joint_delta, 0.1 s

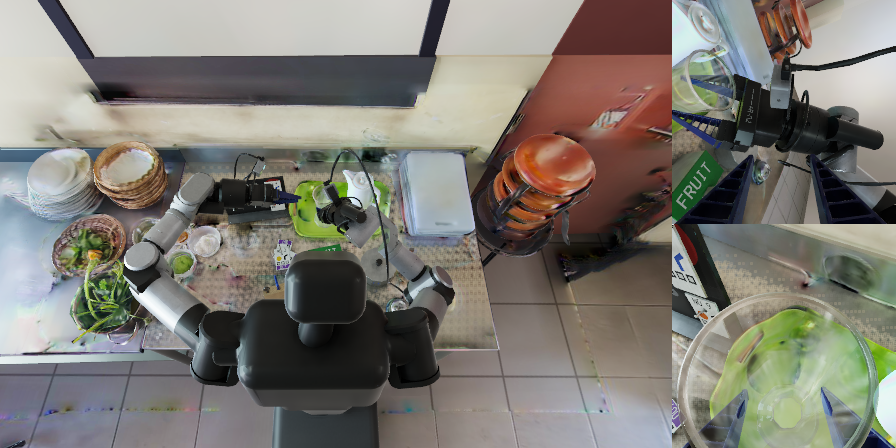R joints -47 -33 31 -106 -34 63 -70, 530 -18 152, 67 47 -57, 57 -82 -1, 59. L joints -69 70 -59 -79 -17 -58 -73, 455 67 310, 12 -96 -25, -33 -27 90, 47. Camera -162 -31 1309, 47 -2 -88, -1 -100 2

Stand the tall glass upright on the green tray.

R507503505505510492498471 L493497494506491495498498
